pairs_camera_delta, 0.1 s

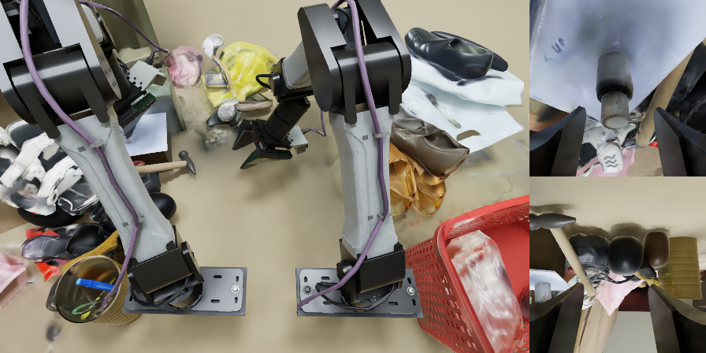R -53 -50 722, -51 59 63, 35 81 -47, 56. L -344 -122 708, -6 41 91, 77 60 -21, 59. Camera 743, -1 -49 -87

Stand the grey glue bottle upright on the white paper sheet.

R: position x=+0 y=+0 z=+0 rotation rx=-0.1 ry=+0.0 rz=+0.0 | L: position x=+3 y=-17 z=-43 rotation rx=-0.7 ry=+0.4 rz=-0.2 grip=+1
